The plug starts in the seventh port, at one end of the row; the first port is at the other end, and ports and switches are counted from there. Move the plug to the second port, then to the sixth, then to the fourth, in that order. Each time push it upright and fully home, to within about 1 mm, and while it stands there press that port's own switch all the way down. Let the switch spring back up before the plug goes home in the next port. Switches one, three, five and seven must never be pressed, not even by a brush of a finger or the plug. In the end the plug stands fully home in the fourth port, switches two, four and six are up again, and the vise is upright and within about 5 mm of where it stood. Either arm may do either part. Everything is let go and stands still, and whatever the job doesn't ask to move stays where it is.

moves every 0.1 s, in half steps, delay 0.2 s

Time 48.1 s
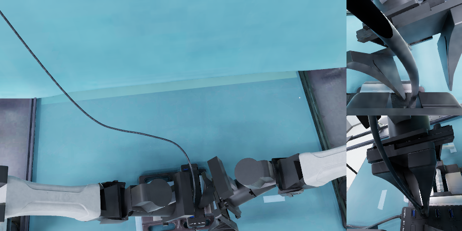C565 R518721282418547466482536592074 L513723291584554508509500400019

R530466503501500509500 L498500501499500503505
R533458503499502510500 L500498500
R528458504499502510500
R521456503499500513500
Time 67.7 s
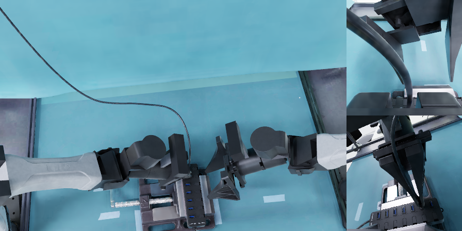C565 R521715304410542485500534594074 L511716312586549510511501401006

R503506498 L502540499497500507494
R503506498 L493554497496500512494
R503506498 L493550497496500512494
R503504498 L493538497496500509494
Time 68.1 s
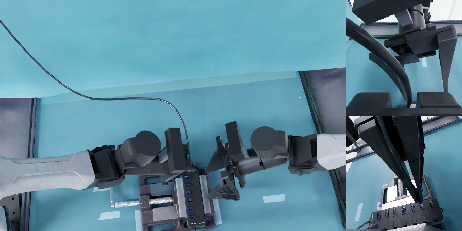C565 R521715304410541485500534594074 L514712313589544511511503401006

R503506498 L493522497497500507494
R503504498 L493512497
R503504498 L493510497
R502506499 L493510497
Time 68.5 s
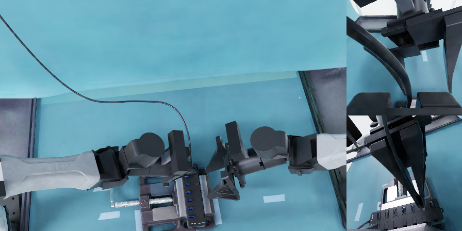C565 R521715303410541485500534594074 L514715313588546510511502401006

R502506499 L493510497
R502504499 L493508497
R502504499 L496506498
R502504492 L498502489
R504504483499496498500 L498500482
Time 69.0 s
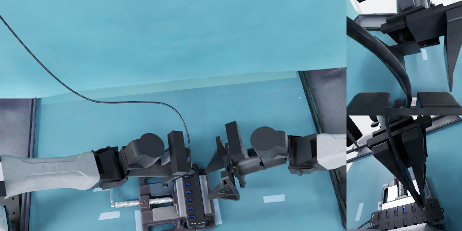C565 R521715303410542484499534594074 L513716313587548510511502401006

R503504475499494498500 L496498472498502501494
R501504468499492498500 L499494465
R497504462499490498500 L502488458
R494504461501490497500 L502484458499500498494
